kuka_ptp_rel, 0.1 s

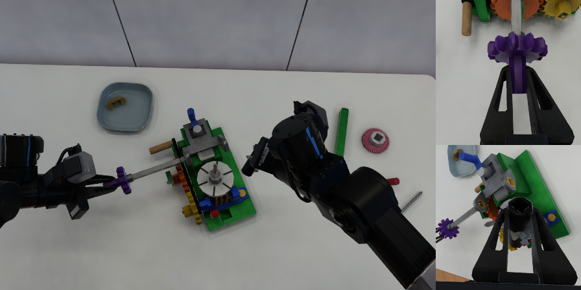R joints 41 104 -114 55 -5 56, 331 -70 233, 56 37 -74, -12 -85 -51, 21. L joints 0 90 -66 39 -44 58, 288 224 138, 30 -72 -63, -92 -38 0, 16. Camera 71 4 894, 38 1 -93, 3 -100 0

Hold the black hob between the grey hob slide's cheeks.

R: PTP_REL {A1 0.16, A2 0.79, A3 -1.35, A4 0.07, A5 0.40, A6 3.78}
R: GRIP(0.0)
L: GRIP(0.0)
